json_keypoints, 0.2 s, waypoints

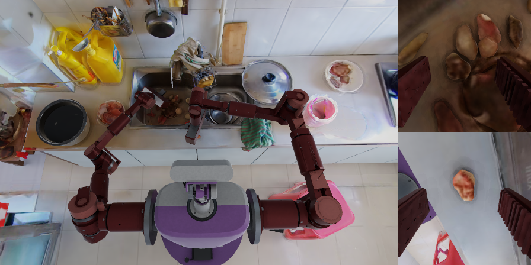R 396 22 62, 0 0 -100, 94 -34 0, 59. L 703 221 -133, 38 -33 -87, -65 -76 0, 54. Camera 12 2 1221, 32 0 -95, -2 -100 -1
{"right": {"points": [396.2, 21.4, 182.0, 358.9, 35.0, 62.1, 432.8, 8.2, 61.9]}, "left": {"points": [657.4, 260.1, -29.1, 678.7, 192.9, -133.0, 726.6, 249.0, -133.3]}}

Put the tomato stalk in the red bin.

{"right": {"points": [395.0, 21.5, 180.9, 357.7, 34.8, 61.1, 431.2, 8.4, 60.8]}, "left": {"points": [657.3, 260.1, -29.2, 679.1, 193.4, -133.0, 726.1, 248.5, -133.3]}}
